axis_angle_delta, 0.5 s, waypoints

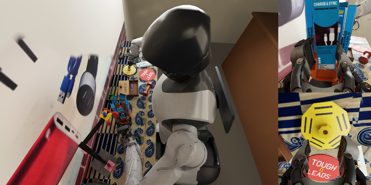R 349 -612 82, 27 -2 -96, -7 -100 0, 58. L 319 -15 200, 39 -85 34, -92 -39 7, 41. Camera 168 380 1055, 5 -57 -82, -100 -9 0

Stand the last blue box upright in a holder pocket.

right position: 0.1 -0.3 0.1; rotation: 0.02 -0.04 1.00 12.3; gripper: 5.8
left position: -0.5 -0.3 -1.0; rotation: 0.75 -0.66 0.04 4.2; gripper: 3.6
